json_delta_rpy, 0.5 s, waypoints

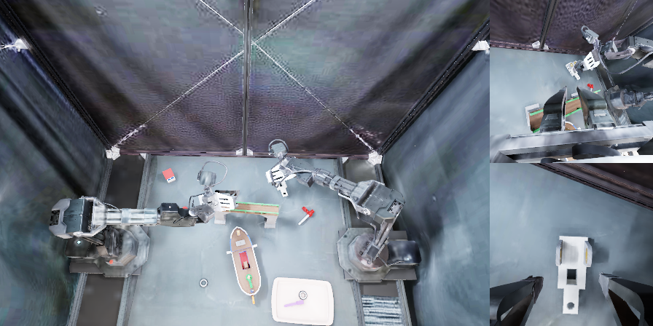R 295 -152 69, 22 7 -97, 35 -94 1, 62. L 177 36 202, 63 -57 -53, -25 -80 55, 21. Camera -222 6 1251, 44 0 -90, 2 -100 1

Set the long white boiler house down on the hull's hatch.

{"right": {"position": {"x": 15.4, "y": 4.3, "z": -0.6}, "rotation": {"roll": 0.8, "pitch": -1.0, "yaw": -2.0}}, "left": {"rotation": {"roll": -0.4, "pitch": 0.2, "yaw": -0.2}, "grip": 0.34}}
